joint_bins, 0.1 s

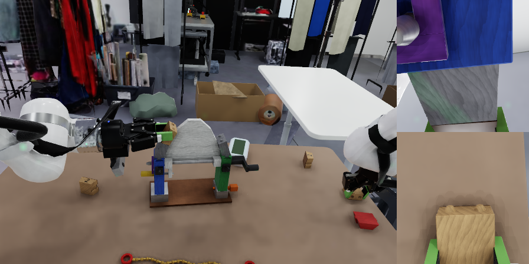R joints 1 9 -12 -137 13 160 -16, 557 -522 18, 26 -2 -96, -6 -100 0, 45. L joints 1 7 -11 -131 -104 102 -38, 527 72 230, 15 -99 4, 99 15 0, 45. Camera -115 16 593, 87 -3 -49, -1 -100 6

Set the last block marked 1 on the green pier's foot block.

128 128 128 128 128 128 128 13 128 129 128 127 127 127 129 174
